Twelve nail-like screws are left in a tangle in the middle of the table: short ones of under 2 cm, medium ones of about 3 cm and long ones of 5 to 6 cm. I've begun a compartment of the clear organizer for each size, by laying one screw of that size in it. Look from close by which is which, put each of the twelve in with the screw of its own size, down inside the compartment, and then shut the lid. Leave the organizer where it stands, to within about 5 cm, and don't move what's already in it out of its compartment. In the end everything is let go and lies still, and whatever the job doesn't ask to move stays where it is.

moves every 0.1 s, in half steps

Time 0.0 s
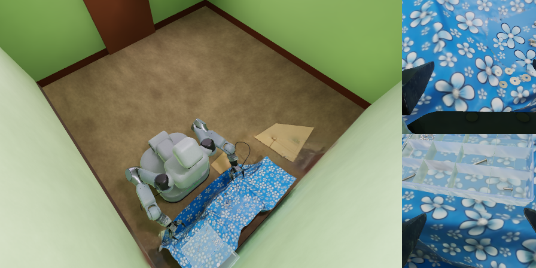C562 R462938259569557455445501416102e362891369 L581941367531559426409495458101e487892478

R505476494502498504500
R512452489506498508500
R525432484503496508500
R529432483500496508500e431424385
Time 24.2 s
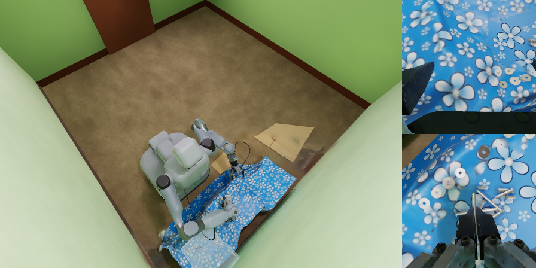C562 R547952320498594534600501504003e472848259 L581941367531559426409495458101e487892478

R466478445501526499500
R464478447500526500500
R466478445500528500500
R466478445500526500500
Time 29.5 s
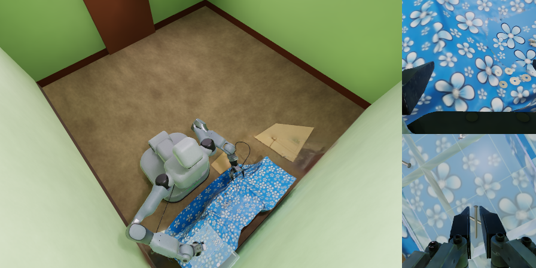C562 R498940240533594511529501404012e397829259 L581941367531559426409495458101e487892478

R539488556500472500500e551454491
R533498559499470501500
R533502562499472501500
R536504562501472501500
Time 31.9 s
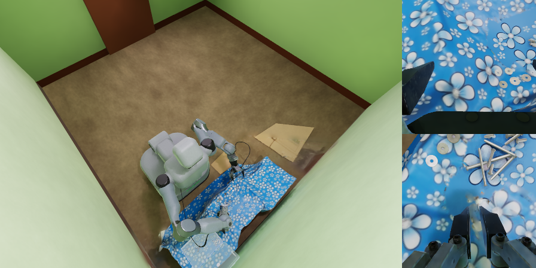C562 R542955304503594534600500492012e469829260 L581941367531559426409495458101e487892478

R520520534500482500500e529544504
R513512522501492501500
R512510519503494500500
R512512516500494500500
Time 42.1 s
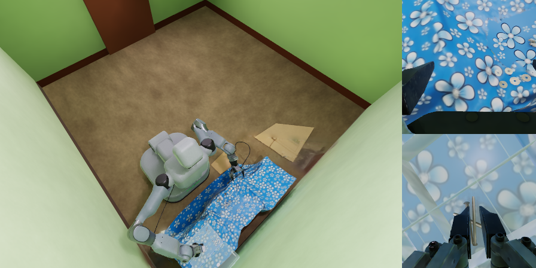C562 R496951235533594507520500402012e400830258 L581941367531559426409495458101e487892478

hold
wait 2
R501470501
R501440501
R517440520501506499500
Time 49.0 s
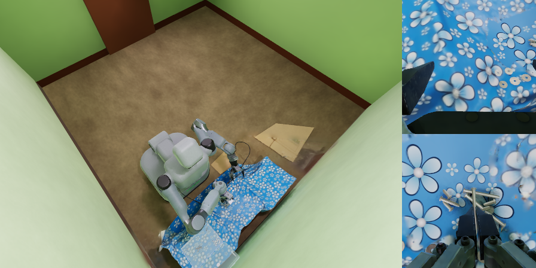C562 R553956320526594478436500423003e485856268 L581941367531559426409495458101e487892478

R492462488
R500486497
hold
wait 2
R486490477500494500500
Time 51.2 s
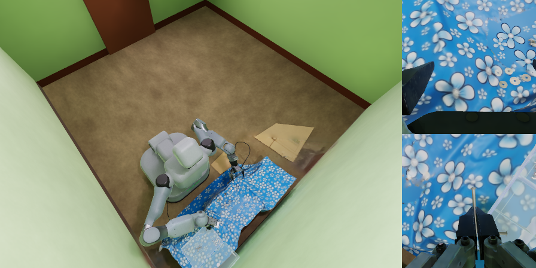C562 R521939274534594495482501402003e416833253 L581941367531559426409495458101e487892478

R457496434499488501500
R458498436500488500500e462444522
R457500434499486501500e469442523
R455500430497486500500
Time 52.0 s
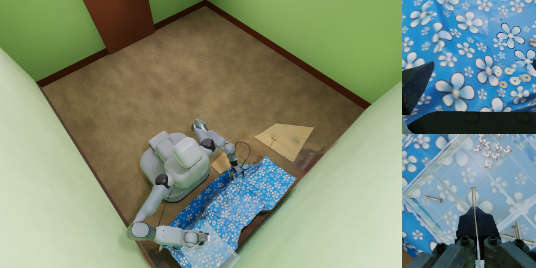C562 R504939251534594503507501400003e401821260 L581941367531559426409495458101e487892478

R458500433499488501500e498472511
R458500433500486500500e506464511
R455504430499486501500
R470504452499494501500
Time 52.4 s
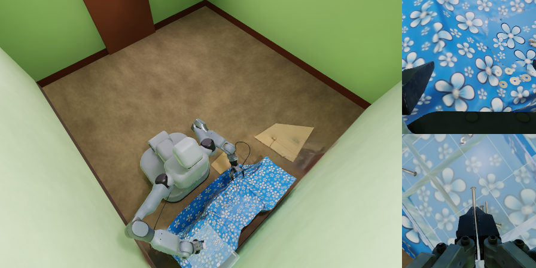C562 R496939240534594507517501401003e401817262 L581941367531559426409495458101e487892478

R480516466499496501500
R480524471500494500500e521490495
R476530470499494501500e522492496
R482528481
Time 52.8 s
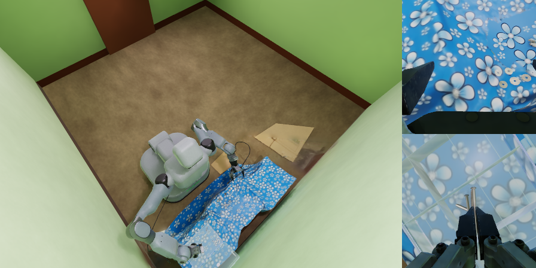C562 R493943234534594507521500402003e404816261 L581941367531559426409495458101e487892478

R491528495
R497526500
R499522499
R499516499
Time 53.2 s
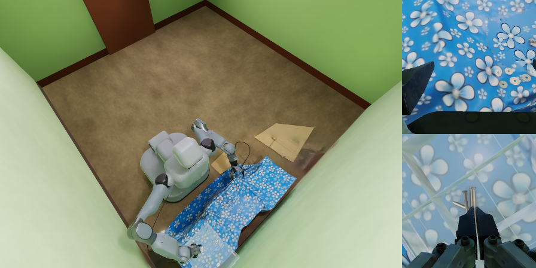C562 R493947234533594507521500402003e405818260 L581941367531559426409495458101e487892478

R499514499
R500514500
R501516499
R500512500
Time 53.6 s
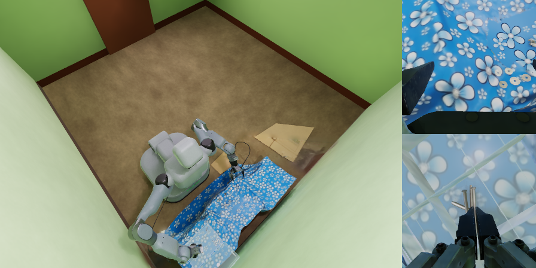C562 R493950234533594507521500402003e406819259 L581941367531559426409495458101e487892478

R499506499
hold
hold
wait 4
R500502500500500500509
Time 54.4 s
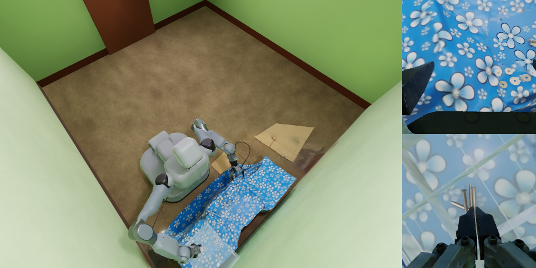C562 R492950234533594507521500402004e406819259 L581941367531559426409495458101e487892478

R500502500500500500509
R500500500500500500507
hold
hold
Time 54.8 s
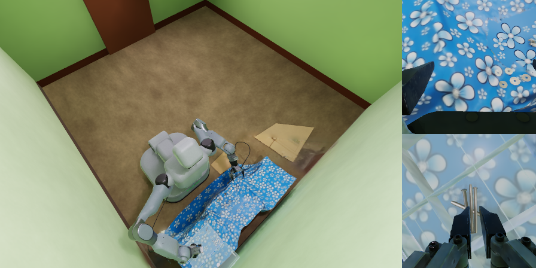C562 R492950234533594507521500402012e406819259 L581941367531559426409495458101e487892478

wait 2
R501472501
R501442501
R515444522500502500500
R525460541
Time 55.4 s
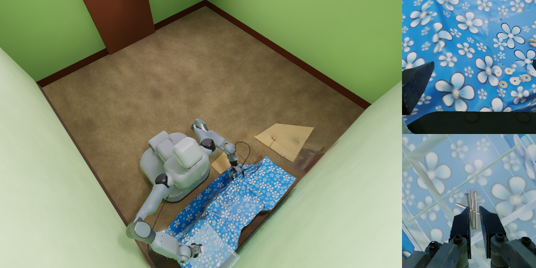C562 R494942236533594506519500402012e404816261 L581941367531559426409495458101e487892478

R533478562501502499500
R538490563501504499500
R535498569e531476501
R535500569501502501500e541470502
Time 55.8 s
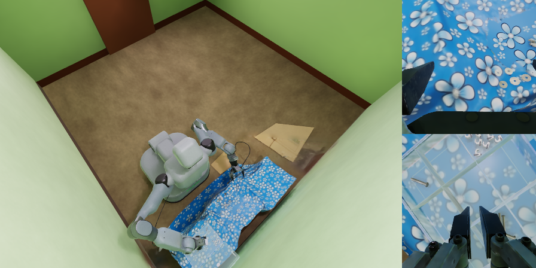C562 R502940248534594506516500401012e407813262 L581941367531559426409495458101e487892478

R531502565
R531502568500502500500
R532502569500504500500
R532502572e555470504
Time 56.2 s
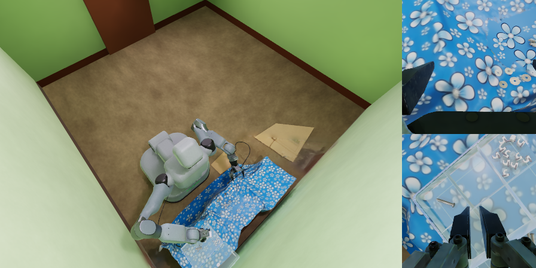C562 R509939260534594504513500401012e414810261 L581941367531559426409495458101e487892478

R534502570503502500500e567462506
R528502562
R529504564501502501500
R532506569501504501500
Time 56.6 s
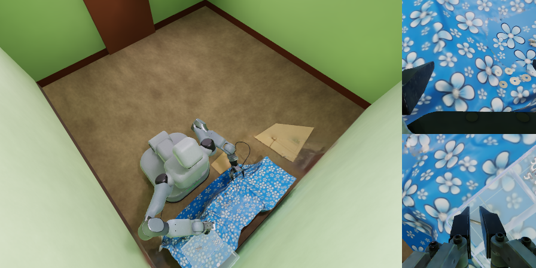C562 R516940272534594503509500400012e426806262 L581941367531559426409495458101e487892478

R532510569e567488503
R532512569500502500500e571488507
R531514565
R529516569501502501500
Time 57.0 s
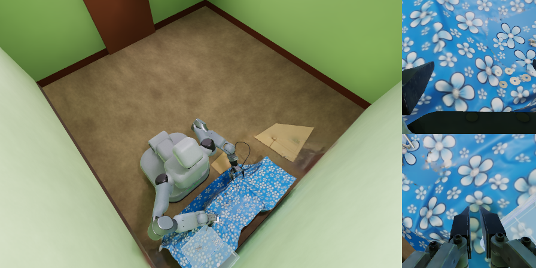C562 R523942285534594501506499400012e439805262 L581941367531559426409495458101e487892478

R532518566
R531520565503502500500
R529522564
R529524564501502501500
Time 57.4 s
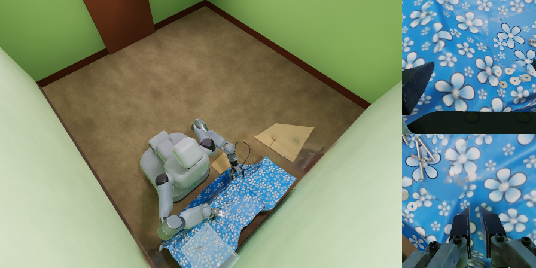C562 R530946297534594501504500400012e452809262 L581941367531559426409495458101e487892478

R531526565501504501500
R533526562
R532528561501504501500e555554495
R533528559e548564492
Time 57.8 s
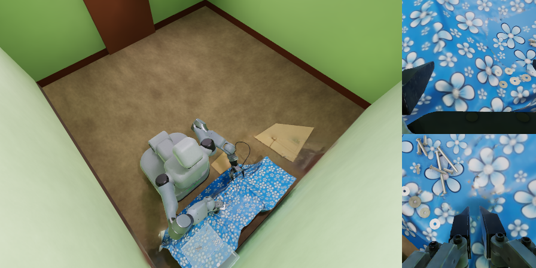C562 R536951308534594500501499400012e465816263 L581941367531559426409495458101e487892478

R531528565503504500500
R532526563
R529524558501504499500e543566500
R525520547e525574493
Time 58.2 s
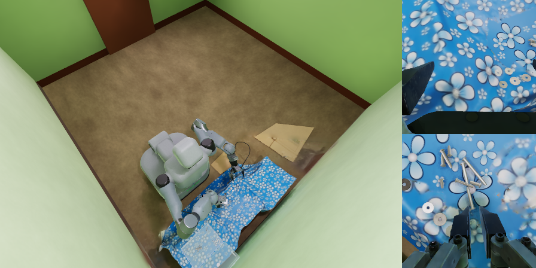C562 R543956319534594498498499400012e475827264 L581941367531559426409495458101e487892478

R518518543
R511510523
R509508516501502501500e502546491
R511510518e499558489
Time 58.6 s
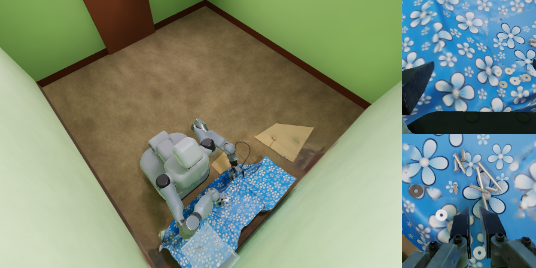C562 R545958324534594499497500400012e477836263 L581941367531559426409495458101e487892478

R510510525
R508506518
R506506514e498540496
R505506512e492550491
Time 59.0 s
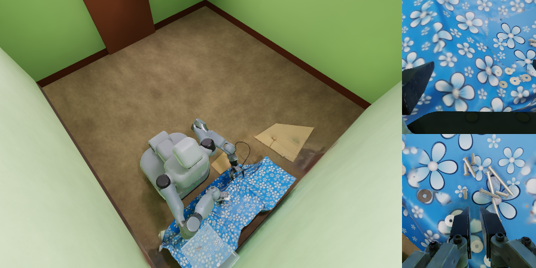C562 R547959327534594499497500400012e478843263 L581941367531559426409495458101e487892478

R502506515
R505504512
R505504510500502500500e500530500
R503504505e497528497
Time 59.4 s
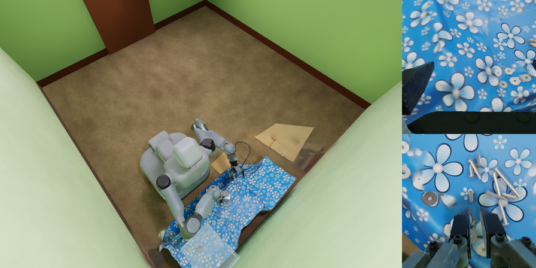C562 R548960329534594499496500400012e478848262 L581941367531559426409495458101e487892478

R499504504
hold
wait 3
R516520501
R530540500500496500500
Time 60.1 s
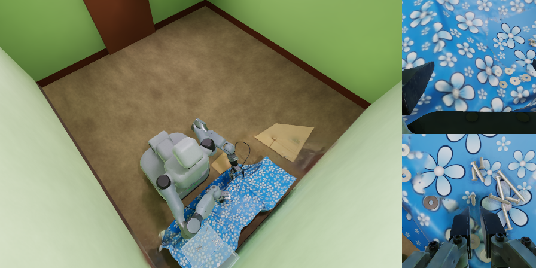C562 R550963329535594499497501400012e478851263 L581941367531559426409495458101e487892478

R520542499
R503536497
R497526500e497528500
R497518503e496524499
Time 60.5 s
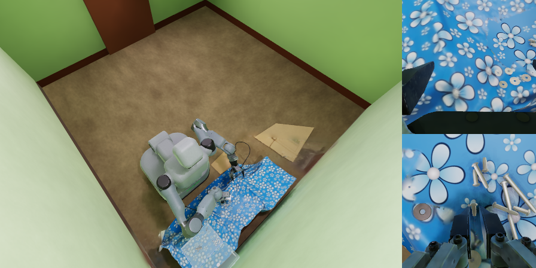C562 R552969329534594499498500400012e480856264 L581941367531559426409495458101e487892478

R499508501501502501494
R500504500501500501494
R497504500
hold
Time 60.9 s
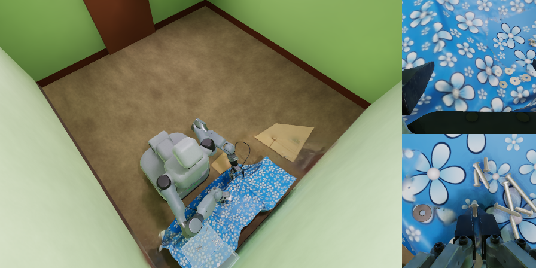C562 R552969329534594500498501400005e479857264 L581941367531559426409495458101e487892478

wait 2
R499490499500500500506
R499478499
R498454496
R498436493
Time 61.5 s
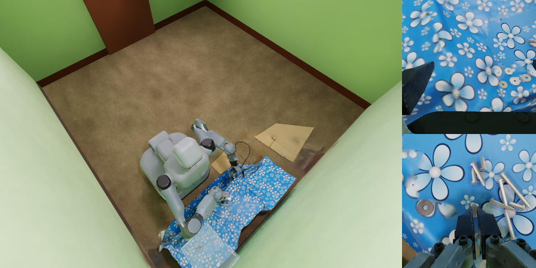C562 R551964328533594500497501400005e478853262 L581941367531559426409495458101e487892478

R495432485
R493434481
R496458486
R503482497
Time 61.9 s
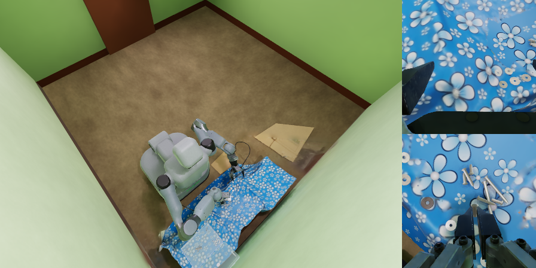C562 R550955325534594500498501400005e473847260 L581941367531559426409495458101e487892478

R500496503e499508499
Re499508499
hold
hold
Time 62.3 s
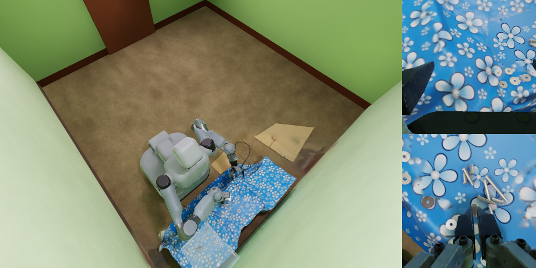C562 R549955326534594500498501400005e473847260 L581941367531559426409495458101e487892478

hold
hold
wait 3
R482492478
R464484457
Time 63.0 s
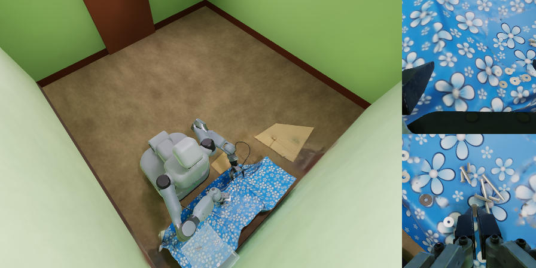C562 R548953324534594500498501400005e471847259 L581941367531559426409495458101e487892478

R456482447
R453482450
R453482450
R453482450e440452486
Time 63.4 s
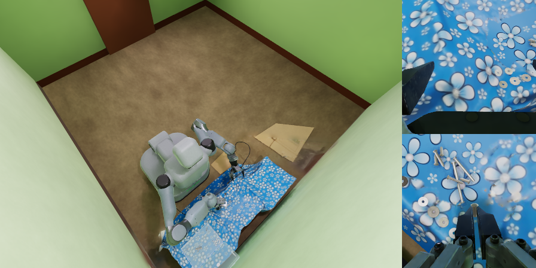C562 R538949312534594500498501400005e455841253 L581941367531559426409495458101e487892478

R455482452e442446493
R454480446
R454482446
R455484449
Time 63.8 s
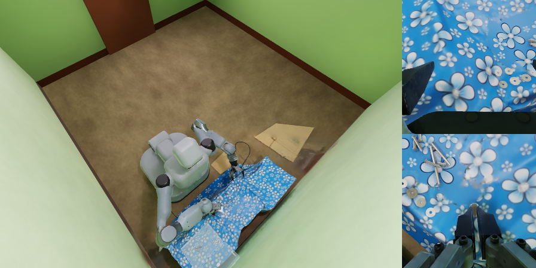C562 R530945302534594500498501400005e440833252 L581941367531559426409495458101e487892478

R455484449e437452505
R453486450e441444512
R454486443
R450490445
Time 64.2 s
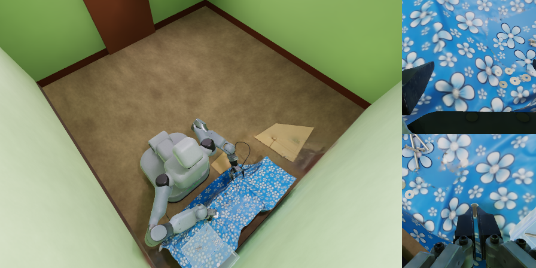C562 R520942291534594500498501400005e426825253 L581941367531559426409495458101e487892478

R453492447e437466516
R453492447e446458521
R453494442
R451496443
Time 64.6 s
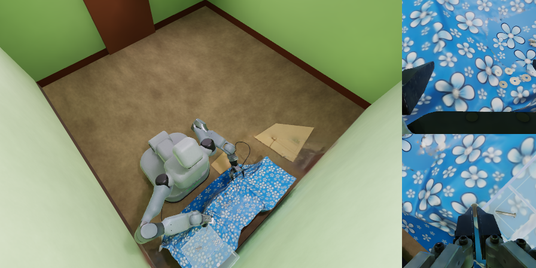C562 R511940281534594500499501400005e413821257 L581941367531559426409495458101e487892478

R453498445e446480521
R454500443e456472525
R453500439
R453500442
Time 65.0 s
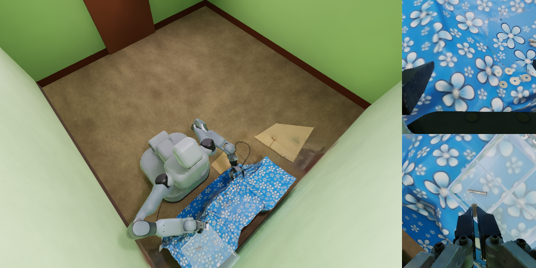C562 R502940270534594500499501400005e402818261 L581941367531559426409495458101e487892478

R454500443e460482524
R454500443e472472526
R451500438
R451502440
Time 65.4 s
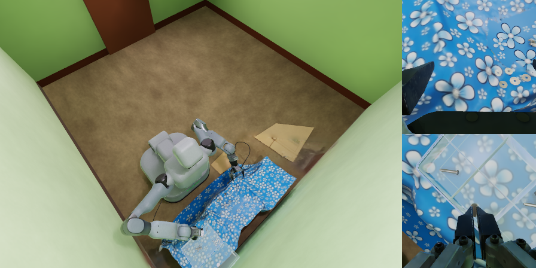C562 R493940259534594500499501400005e394815266 L581941367531559426409495458101e487892478

R453502442e481478521
R453500442e495464520
R448500438
R450500439
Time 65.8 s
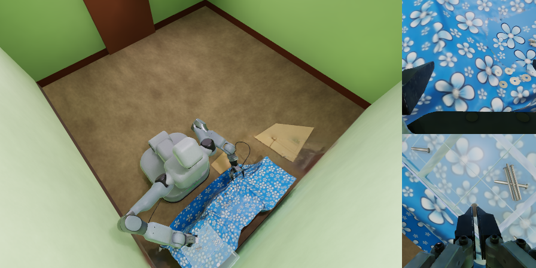C562 R483940249534594501499501400005e391812270 L581941367531559426409495458101e487892478

R453500442e501476514
R454500440e508472512
R447504439
R450506439
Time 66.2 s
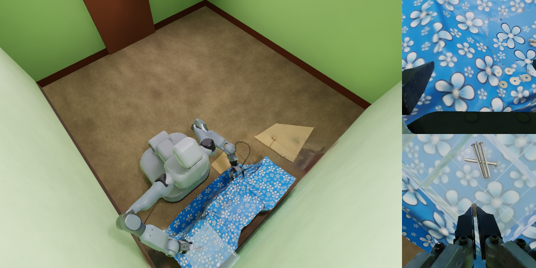C562 R474941238534594501499501400005e390809271 L581941367531559426409495458101e487892478

R470504462
R480518474
R483532480
R479534481
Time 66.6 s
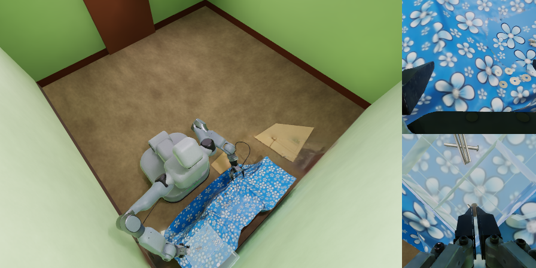C562 R470944232534594500498501400005e390811270 L581941367531559426409495458101e487892478

R490530491
R497526497
R499524499
R499520499
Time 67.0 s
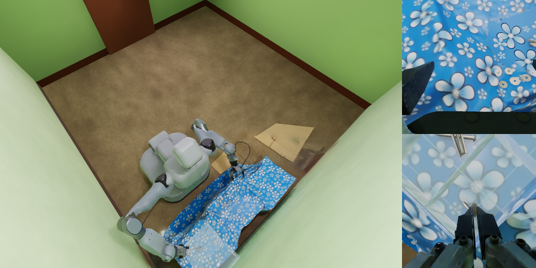C562 R469949231534594500498501400005e391814268 L581941367531559426409495458101e487892478

R499516499
R500514500
R499514499
R497516500
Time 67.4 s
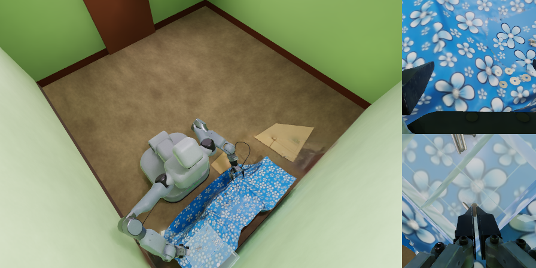C562 R469952231534594500498501400005e391815267 L581941367531559426409495458101e487892478

R499514499
R500508500
hold
hold
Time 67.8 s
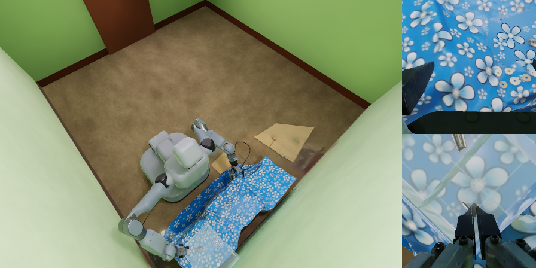C562 R469953231534594500498501400005e392816267 L581941367531559426409495458101e487892478

hold
R499500499500502500514
R499500499500502500508
hold
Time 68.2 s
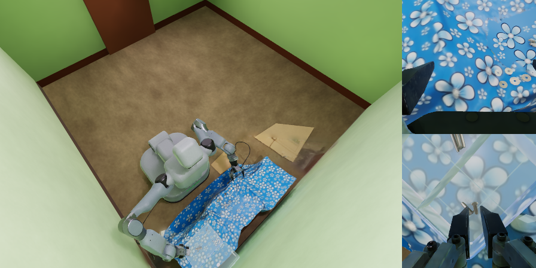C562 R469953231534594500497501400014e392816267 L581941367531559426409495458101e487892478

hold
hold
hold
R500472500
R500442500
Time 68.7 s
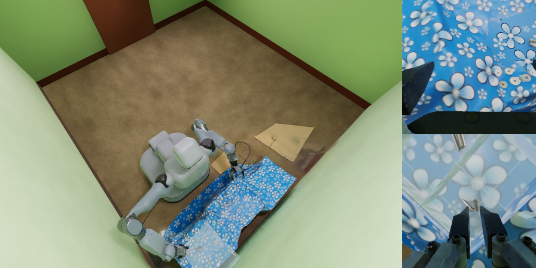C562 R468950231534594500497501400013e391815268 L581941367531559426409495458101e487892478

R519438512499494499500
R533450526499492499500
R542472546500490500500
R550486550500488500500
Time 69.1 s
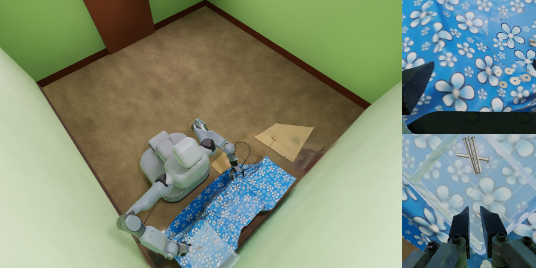C562 R475941237534594501502500400013e391810270 L581941367531559426409495458101e487892478

R551496554500488500500
R551502554500488500500
R551502557500486500500
R550502555501488501500
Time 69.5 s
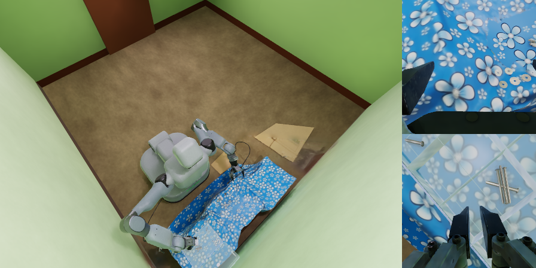C562 R485941247534594503510500400013e397808268 L581941367531559426409495458101e487892478

R550502555501488501500
R551502554500486500500
R550502555500488500500
R550502555500488500500e559484488
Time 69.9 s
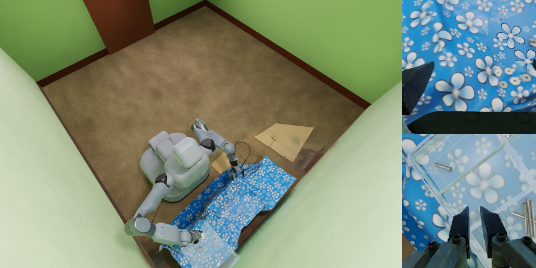C562 R495941257534594506517500402013e406807265 L581941367531559426409495458101e487892478

R551502557501486501500e563484489
R551502554501486501500
R550502552500488500500
R548502554500488500500
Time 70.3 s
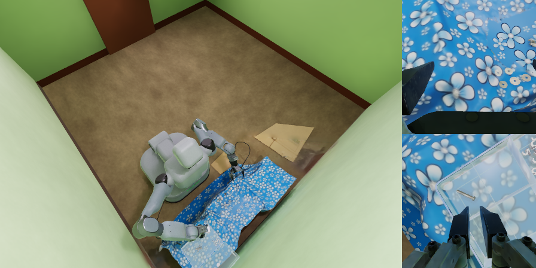C562 R506941267533594509526500403013e418805263 L581941367531559426409495458101e487892478

R549502557500488500500
R550502555500488500500
R550506555501488501500e571494499
R551510554501488501500e574496499
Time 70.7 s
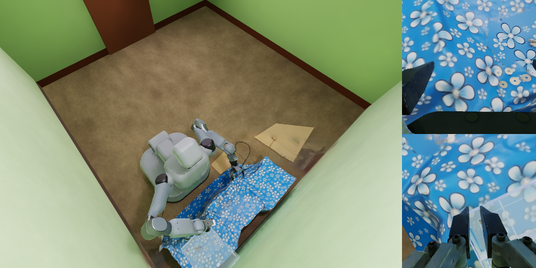C562 R516942278531594511533501406013e430805262 L581941367531559426409495458101e487892478

R552512549500488500500
R551514551501488499500
R550516550501488499500
R550520550500488500500
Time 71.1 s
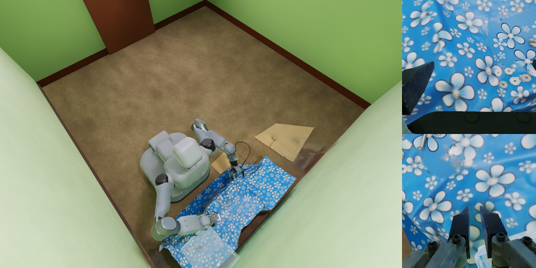C562 R526945288530594514540501409013e443807262 L581941367531559426409495458101e487892478

R551522551500488500500
R550524550501488499500
R548526548501488499500
R548528548500488500500e567526509
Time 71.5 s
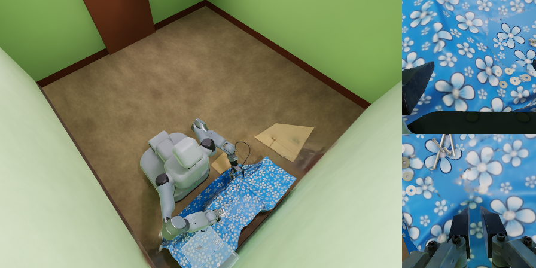C562 R535950297529594517548501412013e457811262 L581941367531559426409495458101e487892478

R548530548500488500500
R549530547500490500500
R545528543501490499500
R537522536501492499500e534542498
